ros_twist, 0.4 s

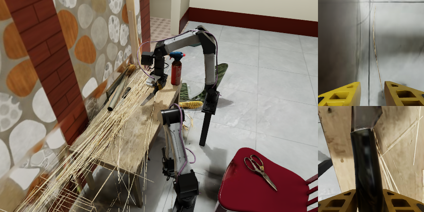R 314 -238 514, 0 16 -99, 99 -16 -2, 23. L 111 100 216, 3 -38 -92, -100 -3 -1, 24. Camera -30 757 1324, 24 -70 -67, -95 -32 0

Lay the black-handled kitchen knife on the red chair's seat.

right_twist: {linear: {x: 0.001, y: 0.000, z: 0.002}, angular: {x: 0.00, y: 0.00, z: 0.00}}
right_gripper: {position: 0.000}
left_twist: {linear: {x: 0.000, y: 0.001, z: -0.001}, angular: {x: 0.00, y: 0.00, z: 0.01}}
left_gripper: {position: 0.024}
